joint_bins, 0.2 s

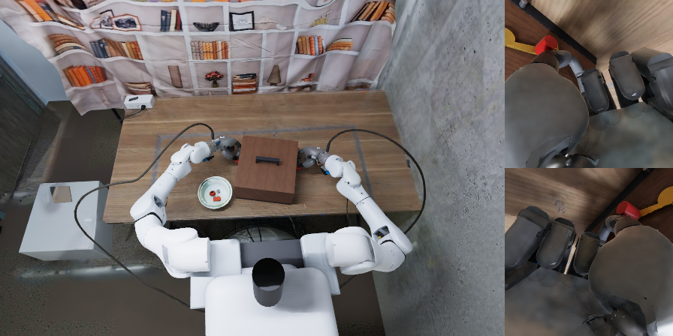R joints -57 -50 -16 -110 -22 -16 33, 522 -203 54, -7 40 -91, -97 20 17, 0, tips -40 -160 226, -41 -165 226, -14 -138 140, 5 -143 133, 20 -150 124. L joints 15 45 59 -75 15 -13 -20, 582 79 54, -23 -34 -91, 97 -19 -17, 0, tips -57 163 213, -58 169 213, -32 150 130, -9 154 129, 2 168 111. Camera -173 44 1332, 47 -2 -88, -6 -100 -1

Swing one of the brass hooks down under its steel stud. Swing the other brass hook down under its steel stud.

127 128 127 129 127 129 126 0 128 128 128 128 128 128 128 128 128 128 128 128 128 128 128 129 128 129 129 129 127 130 0 128 128 128 128 128 128 128 128 128 128 128 128 128 128 128
